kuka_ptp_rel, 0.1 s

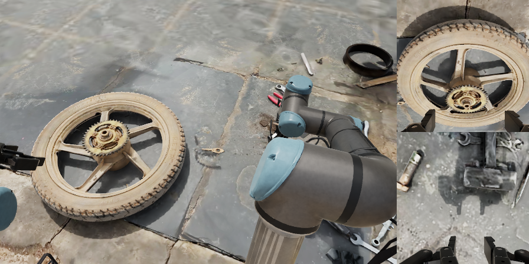R joints 78 -61 92 -121 -90 -55, 658 -303 84, 1 0 -100, -68 73 -1, 40. L joints 98 -129 128 -121 -104 21, 331 421 352, 55 -16 -82, 29 96 0, 87. Camera -29 -69 966, 63 7 -78, 12 -99 0

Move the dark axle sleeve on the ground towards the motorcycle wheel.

R: PTP_REL {A1 -1.95, A2 0.41, A3 -0.61, A4 0.17, A5 0.00, A6 1.87}
R: GRIP(40.2)
